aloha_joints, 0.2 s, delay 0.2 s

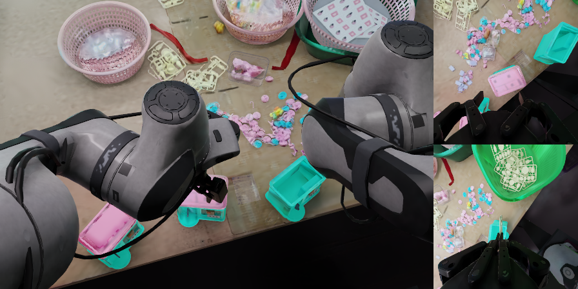R joints -15 -30 15 -164 11 136 47, 341 -313 182, 3 0 -100, -84 -54 -3, 3. L joints -6 4 -37 -139 6 145 -5, 364 -33 132, 3 -2 -100, -69 -73 0, 88. Camera 67 -2 955, 41 -12 -90, -27 -96 0
[-0.101, 0.078, -0.648, -2.432, 0.099, 2.525, -0.082, 1.00, -0.260, -0.531, 0.257, -2.868, 0.199, 2.368, 0.817, 0.04]

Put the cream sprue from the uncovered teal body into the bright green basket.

[-0.201, 0.243, -0.663, -2.240, 0.232, 2.417, -0.115, 1.00, -0.289, -0.397, 0.036, -2.748, 0.138, 2.321, 0.311, 0.00]
